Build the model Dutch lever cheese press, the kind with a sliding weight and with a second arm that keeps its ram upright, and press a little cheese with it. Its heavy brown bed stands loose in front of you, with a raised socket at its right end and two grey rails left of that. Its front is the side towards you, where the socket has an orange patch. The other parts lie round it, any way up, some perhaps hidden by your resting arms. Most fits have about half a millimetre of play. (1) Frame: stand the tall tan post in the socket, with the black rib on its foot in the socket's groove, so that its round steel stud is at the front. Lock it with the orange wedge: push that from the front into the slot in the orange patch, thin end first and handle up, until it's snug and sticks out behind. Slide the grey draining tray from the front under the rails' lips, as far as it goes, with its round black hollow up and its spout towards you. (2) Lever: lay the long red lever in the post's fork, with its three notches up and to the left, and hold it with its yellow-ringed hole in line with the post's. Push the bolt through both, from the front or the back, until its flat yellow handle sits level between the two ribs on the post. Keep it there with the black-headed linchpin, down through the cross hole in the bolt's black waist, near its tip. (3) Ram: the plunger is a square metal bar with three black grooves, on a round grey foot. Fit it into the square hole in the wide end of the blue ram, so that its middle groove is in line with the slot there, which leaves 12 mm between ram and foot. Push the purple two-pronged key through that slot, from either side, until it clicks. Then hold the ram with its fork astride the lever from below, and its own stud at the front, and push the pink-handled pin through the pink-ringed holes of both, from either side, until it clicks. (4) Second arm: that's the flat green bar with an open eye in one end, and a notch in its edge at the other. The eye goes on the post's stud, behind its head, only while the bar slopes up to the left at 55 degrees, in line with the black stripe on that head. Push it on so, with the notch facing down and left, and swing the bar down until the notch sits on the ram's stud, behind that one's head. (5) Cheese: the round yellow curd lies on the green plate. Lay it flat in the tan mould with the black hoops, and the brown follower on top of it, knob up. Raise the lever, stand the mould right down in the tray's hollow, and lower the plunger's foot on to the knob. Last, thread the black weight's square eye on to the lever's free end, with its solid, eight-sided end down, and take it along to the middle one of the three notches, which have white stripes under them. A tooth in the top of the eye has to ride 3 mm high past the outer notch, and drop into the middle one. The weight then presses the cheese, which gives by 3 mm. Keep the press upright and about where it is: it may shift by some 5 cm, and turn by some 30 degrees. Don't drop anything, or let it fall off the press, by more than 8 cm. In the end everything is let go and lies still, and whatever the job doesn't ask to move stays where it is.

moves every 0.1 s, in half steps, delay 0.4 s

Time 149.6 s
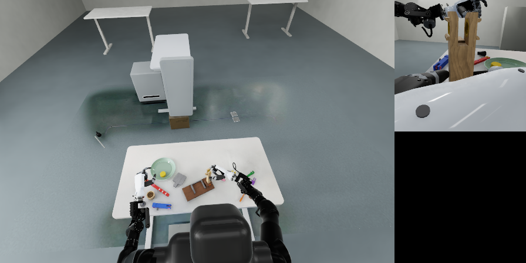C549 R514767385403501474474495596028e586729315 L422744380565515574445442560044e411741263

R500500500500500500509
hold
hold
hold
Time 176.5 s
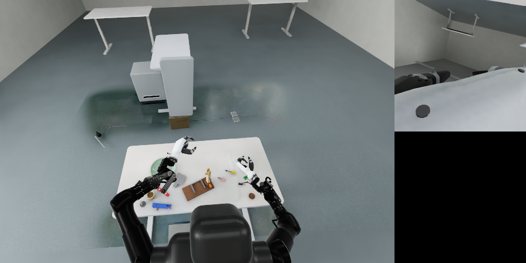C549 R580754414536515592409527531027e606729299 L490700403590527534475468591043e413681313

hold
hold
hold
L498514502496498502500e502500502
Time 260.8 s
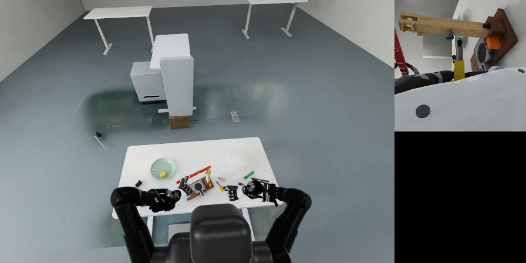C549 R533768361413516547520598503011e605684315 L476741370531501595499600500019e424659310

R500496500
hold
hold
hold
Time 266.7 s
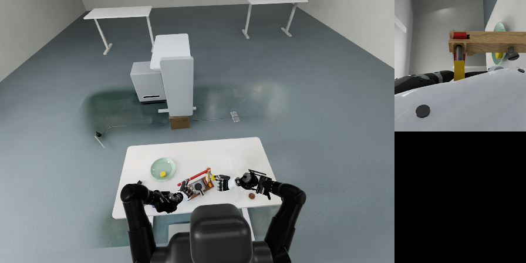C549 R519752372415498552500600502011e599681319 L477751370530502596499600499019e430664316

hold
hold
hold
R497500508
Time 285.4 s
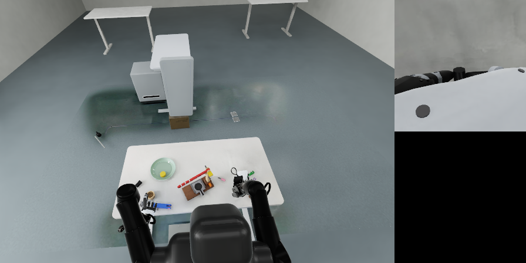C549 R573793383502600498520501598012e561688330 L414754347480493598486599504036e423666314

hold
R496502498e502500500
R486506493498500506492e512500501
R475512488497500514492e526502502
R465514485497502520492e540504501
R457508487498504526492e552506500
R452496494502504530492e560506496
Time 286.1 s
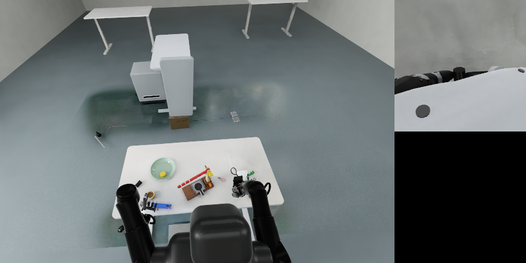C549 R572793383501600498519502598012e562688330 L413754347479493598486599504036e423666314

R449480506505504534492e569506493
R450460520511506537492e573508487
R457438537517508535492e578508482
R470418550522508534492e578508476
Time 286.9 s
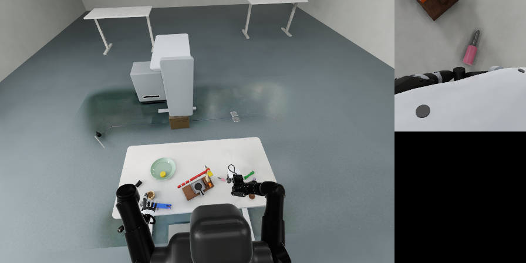C549 R548783387458591508518500598012e585690327 L413754347479493598486599505036e423666314

R554368554535514517492e555500464
R557380542531512514492e547500465
R556400530525512510492e536500471
R545426519520510505492e526500478
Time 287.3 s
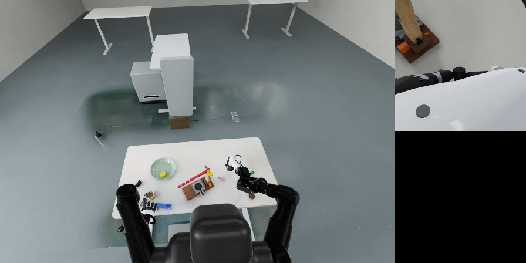C549 R548757402441575531526481595012e599691321 L413754347479493598486599505036e423666314

R529460510512506503492e515500487
R514488503e506500494
R504502500
hold
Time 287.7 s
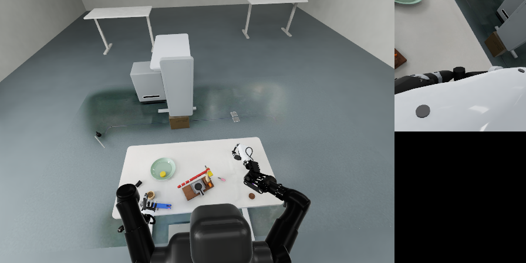C549 R557732410438560551535464586012e607690315 L413754347479493598486599505036e423666314

hold
hold
hold
R482508497498496502492e498508504
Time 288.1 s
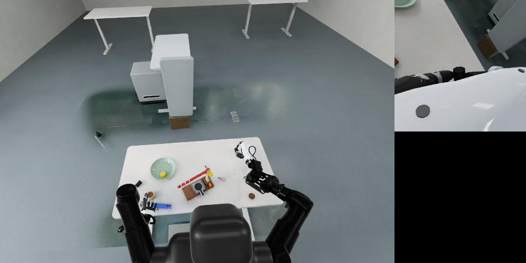C549 R559729411438557554537461584012e608691313 L413754347479493598486599505036e423666314

R435524485495486512492e489530511
R376546467492476525492e477562518
R337562448489468537492e466592520
R327562431484468547492e459612509
R343550426484474555492e454624495
R373534430484482557492e453624478
R412522443484492551492e456610467
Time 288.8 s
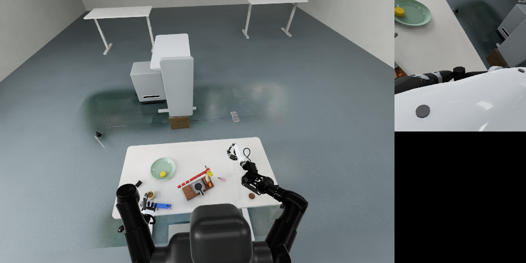C549 R542732408425549545531467589012e606699315 L413754347479493598486599505036e423666314

R445514460487498541492e464586465
R472512476490500527492e478552474
R489510489495500512492e491522487
R496504498
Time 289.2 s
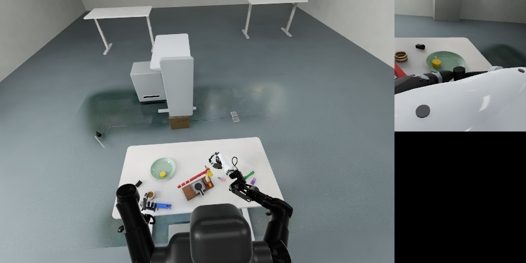C549 R513738396406519529526485595012e598721314 L413754347479493598486599505036e423666314

hold
hold
hold
R502506500
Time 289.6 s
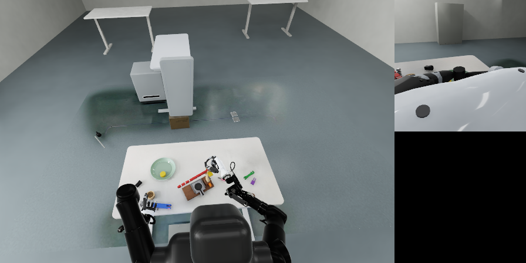C549 R508739392404505528528494596012e593731310 L413754347479493598486599505036e423666314

R506512500
R506512498
R502510500
R502508500
R500510500
R500510500
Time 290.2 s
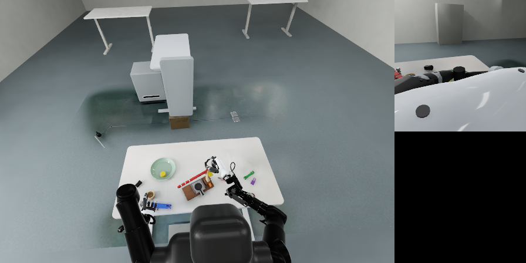C549 R508740392404504528528494596012e593732309 L413754347479493598486599505036e423666314

R498512498e493516489
R498512498e493516489
R498514498
R500512498
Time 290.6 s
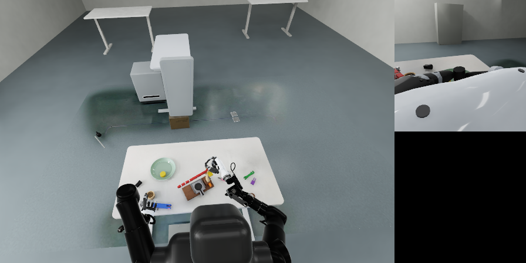C549 R509742392404504528528494596012e593732309 L413754347479493598486599505036e423666314

R500508498
R500504498
R498502500
hold
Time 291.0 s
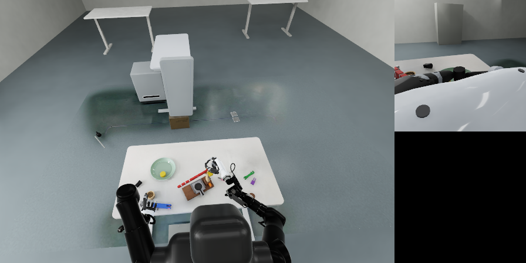C549 R508743392404504528528494596012e592734307 L413754347479493598486599505036e423666314

R500506502496498502492
R502510502492498505492
R504512502496500504492
R500516500
R500512500
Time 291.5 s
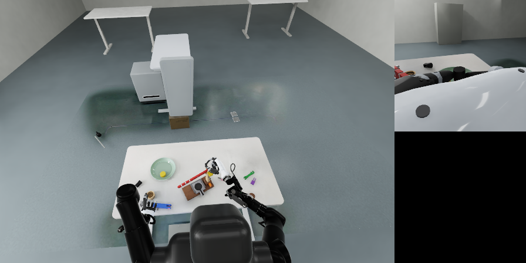C549 R509744392404504528528494596012e592734307 L413754347479493598486599505036e423666314

R500506500
hold
hold
hold
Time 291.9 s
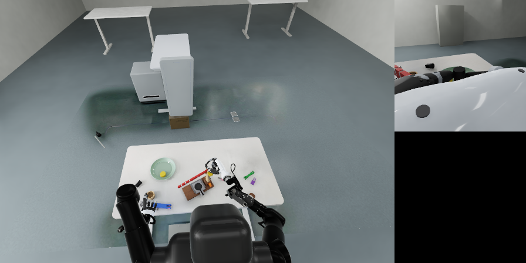C549 R509746392404503527527497596012e592735307 L413754347479493598486599505036e423666314

R500502500500500500514
hold
R500502500500500500496
R498500500500500500492
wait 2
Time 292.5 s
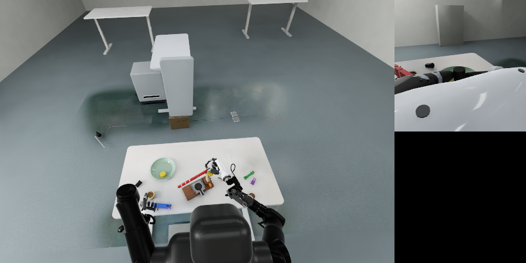C549 R509747392404503527527497596014e592735307 L413754347479493598486599505036e423666314

hold
hold
R500500500500500500509
R500500500500500500509
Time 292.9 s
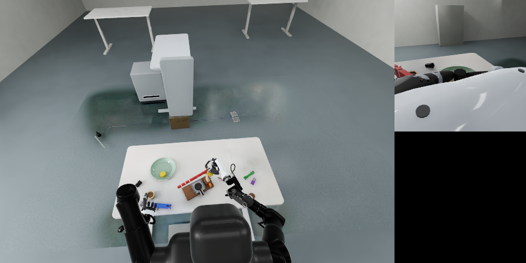C549 R509747392404503527527497596013e592735307 L413754347479493598486599505036e423666314

hold
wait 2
R500500500500500500516
R500500500500500500516
R500500500500500500509
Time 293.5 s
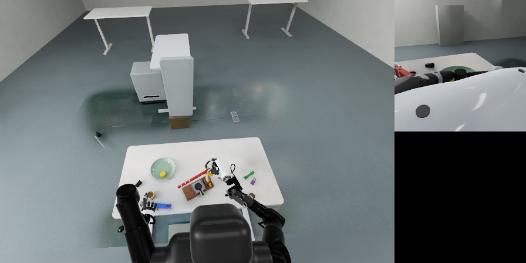C549 R509747392404503527527497596014e592735307 L413754347479493598486599505036e423666314

hold
hold
hold
R504500498
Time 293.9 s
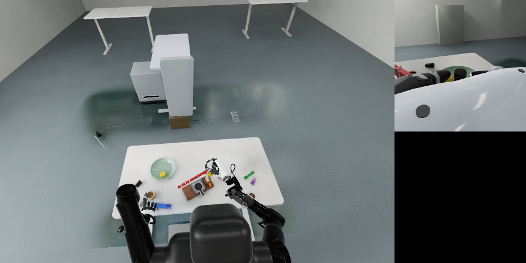C549 R509747392404503527527497596026e592735306 L413754347479493598486599505036e423666314

R508500497
R518500495
R522500496
R522502496
R514502495
R512502497
R512502497
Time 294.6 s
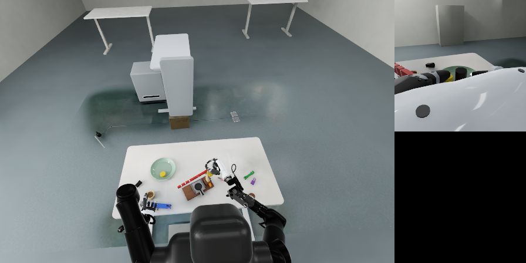C549 R511747392404503527527497596027e593735306 L413754347479493598486599505036e423666314

R514502495
R516500495
R514500497
R508502499
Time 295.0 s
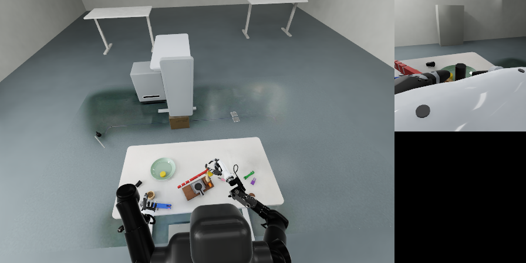C549 R513747391404503527527497596027e595735304 L413754347479493598486599505036e423666314

R504502498
hold
hold
L502500500e500498498
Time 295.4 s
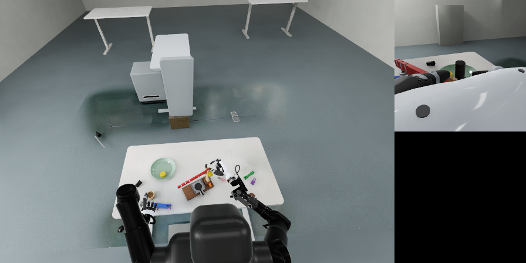C549 R516747390404503527527497596027e597734303 L413754347479493598486599505036e423666314

L506500502500504500500e498498498
L512502505498508498500e498498498
L514502507498510498500e498496498
L521502510500512500500e496498498
L525502510500516500500e494498498
L529504508498518498500e494496496
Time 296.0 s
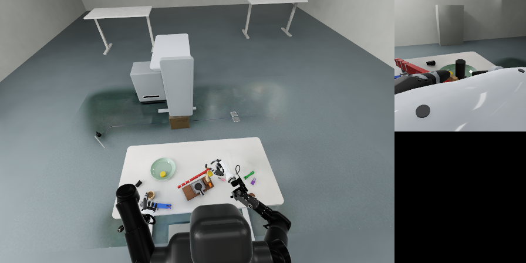C549 R516747390404503527527497596027e597734303 L414754348481493598487599504036e422666314

L531504508498522500500e494496496
L537502511498526500500e492496493
L537502509498526502500e492494493
L540500507500528502500e490496493
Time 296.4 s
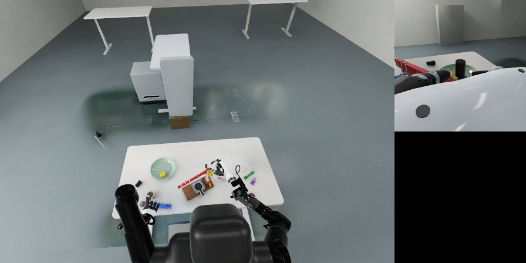C549 R516747390404503527527497596027e598734303 L419755349492494599488599505036e422666313

L542502503500532504500e490498493
L542502501500534504500e490496493
L540502497500536506500e489496491
L537504493501538510500e489496491
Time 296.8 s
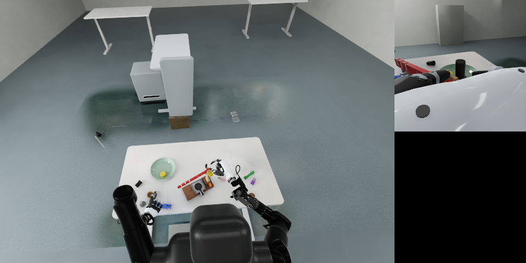C549 R516747390404503527527497596027e598734303 L426756351509496600489599505037e421665312

L533504490501538512500e489496491
L529506486501540512500e489494489
L525506484503542514500e487496489
L519508481505542518500e487496489
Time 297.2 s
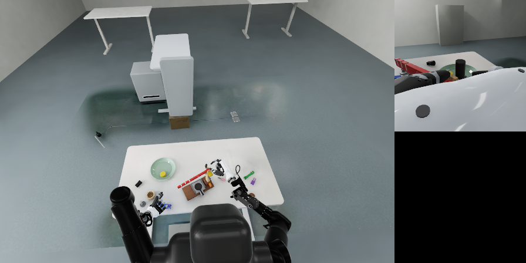C549 R516747390404503527527497596027e598734303 L438757350538498592487599508037e418664311

L514510479506542521500e487494489
L506510476506542523500e487494487
L498514476506542525500e487494487
L492514477510544527500e487496487
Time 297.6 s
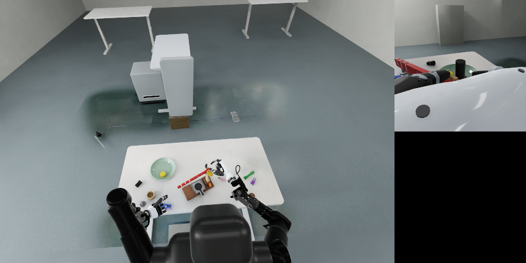C549 R516747390404503527527497596027e598734303 L445759346565502576481597514037e416664309

L484516479512544529500e487496487
L475518482512542529500e487496487
L467518486514542531500e487496487
L461518489516542533500e487496485
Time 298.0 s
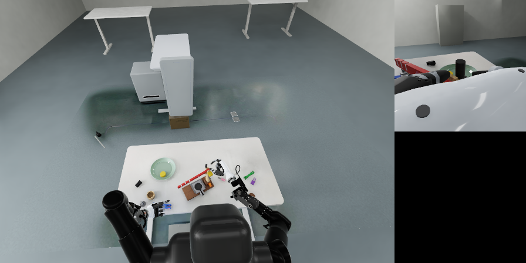C549 R516747390404503527527497596027e598734303 L448762340585513550471592526037e413663306

L456516493516540533500e485496485
L450514496518540533500e487496485
L446512502520540534500e487496485
L443510508520538534500e487498485
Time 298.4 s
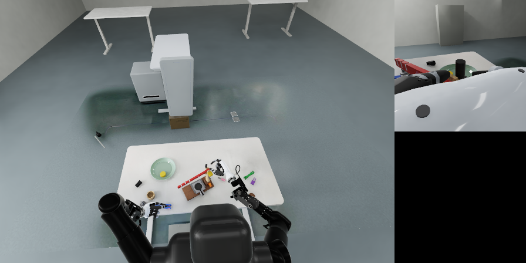C549 R516747390404503527527497596027e598734303 L443766334593530522463581545037e411662304

L443508512522538534500e487498485
L441504516522538534500e487498485
L440500520522536532500e487498485
L442496524524536532500e489498485
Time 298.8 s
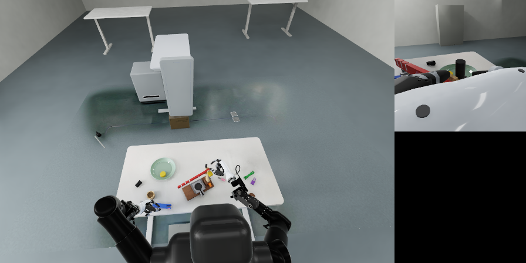C549 R516747390404503527527497596027e598734303 L433770332586552498463565566037e408661301

L446494524524536530500e489498485
L450492526522534528500e489498485
L452488527522532528500e489498485
L456486527522532528500e491498485
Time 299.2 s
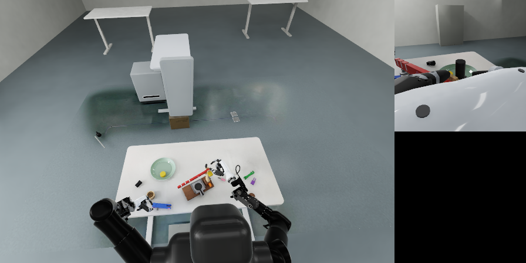C549 R516747390404503527527497596027e598734303 L423771334570570485470547583037e406661299

L460484527522532526500e491498487
L464484525520532524500e491500487
L468482524518530521500e491500487
L472482522519528519500e491500487
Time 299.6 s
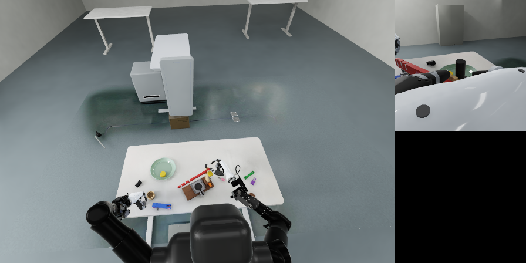C549 R516747390404503527527497596027e598734303 L411771338545587482489526596037e403661296

L476482520517528517500e493500489
L479484516515526515500e493500489
L483484515515524515500e493500489
L485484511513522513500e495500490
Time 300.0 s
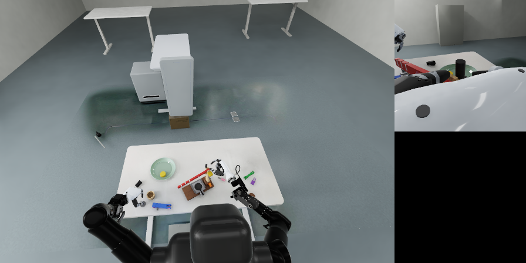C549 R516747390404503527527497596027e598734303 L404769342528595485507514599037e402661293

L487486511511520511500e495500492
L491488509509520511500e495500492
L493488508509518511500e497500492
L493488508509514509500e496498494
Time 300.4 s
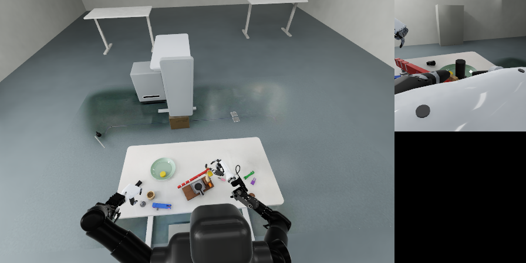C549 R516747390404503527527497596027e598734303 L399766345512599492528504596037e400661291

L496490506508510505500e496500496
L498494504504508504500e498500496
L498496502502508504500e498500498
L498496504e498500498
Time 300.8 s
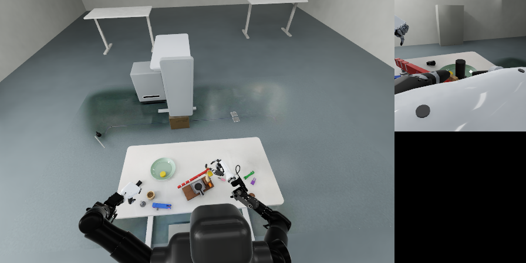C549 R516747390404503527527497596027e598734303 L397764346503600497541501591037e399661290

L500496504e500500498
hold
hold
hold
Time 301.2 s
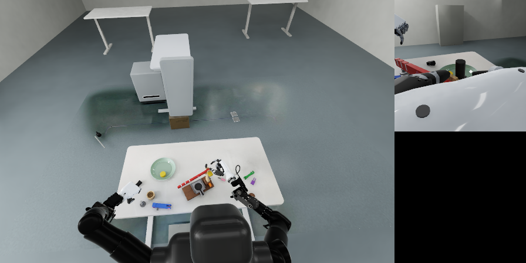C549 R516747390404503527527497596027e598734303 L396763346500600499546501589037e399661289

hold
L502510500
L502522502
L500534496e484528497
L498536494e479530490
L489532487
L493532489
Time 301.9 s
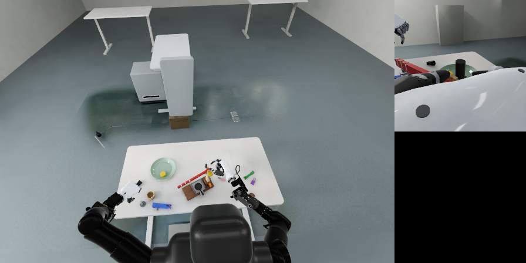C549 R516747390404503527527497596028e598734303 L396763347500600501546499589037e398662289

L498532496
L500534496e486530497
L500534496e483532491
L487536485
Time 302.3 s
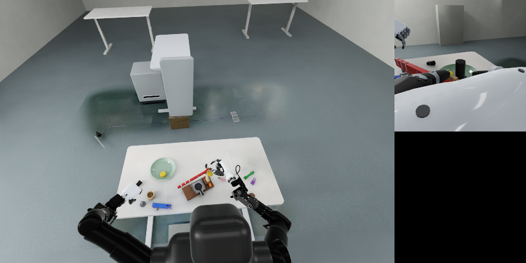C549 R516747390404503527527497596028e598734303 L396769347500600501546499589037e396667289

L493524487
L500518496
L502518500e489522489
L500522498e485524485
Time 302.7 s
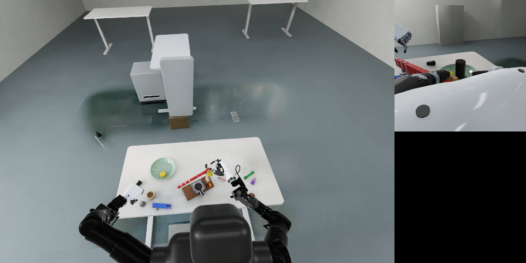C549 R516747390404503527527497596028e598734303 L397775348500600501547499588037e394672289

L487526485
L493522489
L500516498
L502514500e491518489
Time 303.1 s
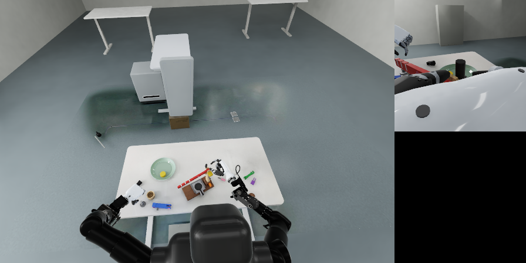C549 R516747390404503527527497596028e598734303 L397778348500600502547498588037e393675290

L502514498e487520483
L489520483
L493516489
L500508498
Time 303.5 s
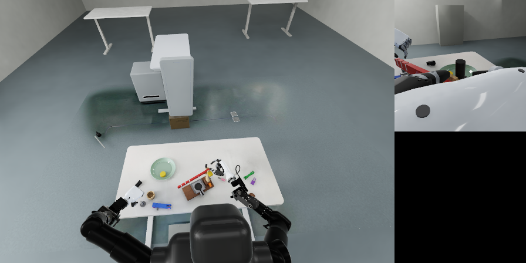C549 R516747390404503527527497596028e598734303 L397781348500600501547499588037e392678289

L502508500
L502510500e491516487
L502510500e491518485
L489520481
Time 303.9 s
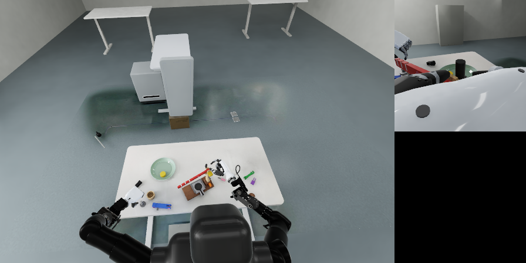C549 R516747390404503527527497596028e598734303 L396783347500600500546500589037e391680287

L497514490
L502510500
L502510500
L502510500e495516492
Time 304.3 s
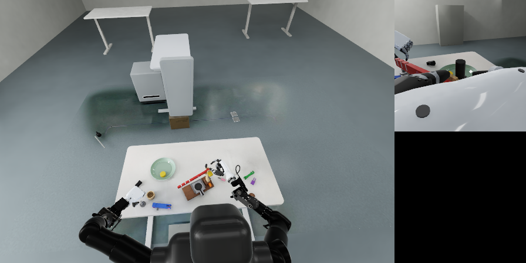C549 R516747390404503527527497596028e598734303 L397784348500600501547499588037e390683286

L502510500e493516487
L493516483
L495508490
hold
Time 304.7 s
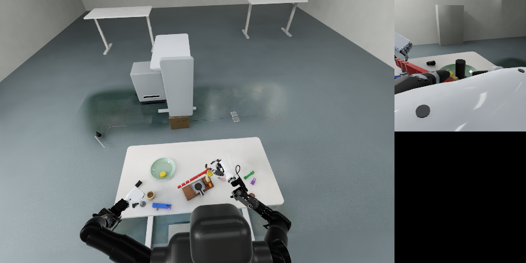C549 R516747390404503527527497596028e598734303 L396786348500600501547499588037e390684286

hold
L500514498
L500524498
L504528498
